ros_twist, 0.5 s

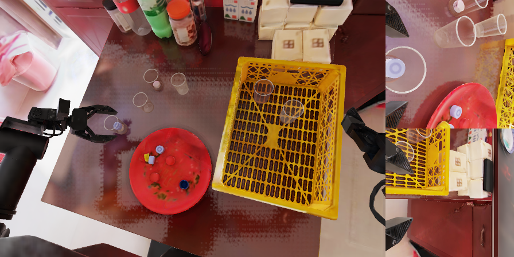R 418 -443 241, 79 0 -62, 0 -100 0, 70. L 325 288 48, 25 -68 -69, -94 -34 0, 92. Camera 189 -183 722, 25 25 -94, 23 -95 -19

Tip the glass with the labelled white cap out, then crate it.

right_twist: {linear: {x: 0.000, y: 0.000, z: 0.000}, angular: {x: 0.00, y: 0.00, z: 0.00}}
right_gripper: {position: 0.070}
left_twist: {linear: {x: -0.001, y: 0.000, z: -0.001}, angular: {x: 0.00, y: 0.00, z: 0.00}}
left_gripper: {position: 0.051}
